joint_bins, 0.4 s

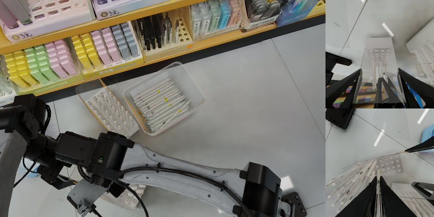R joints 56 121 111 -71 -13 -65, 217 114 129, -11 25 -96, 85 52 4, 8. L joints -7 108 87 -87 22 -50, 269 176 125, -33 -34 -88, 72 -69 0, 76. Camera 150 -3 792, 30 -10 -95, -30 -95 0

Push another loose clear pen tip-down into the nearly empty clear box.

128 127 124 130 128 128 0 128 128 128 128 128 128 180
